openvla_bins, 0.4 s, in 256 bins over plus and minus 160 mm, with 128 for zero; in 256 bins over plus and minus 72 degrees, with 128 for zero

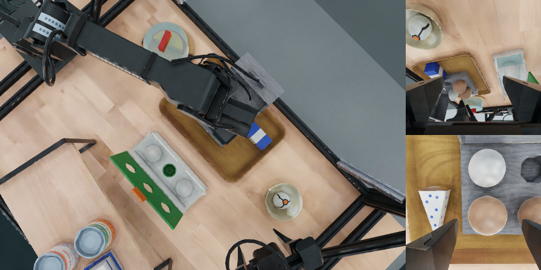R 14 -65 640, 12 -3 99, 68 73 -6, 56. L 119 230 554, -21 -39 90, -90 43 -3, 79. Camera 732, 0 -7 -100

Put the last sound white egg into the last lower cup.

153 105 133 143 144 127 180 128 128 128 128 128 128 254
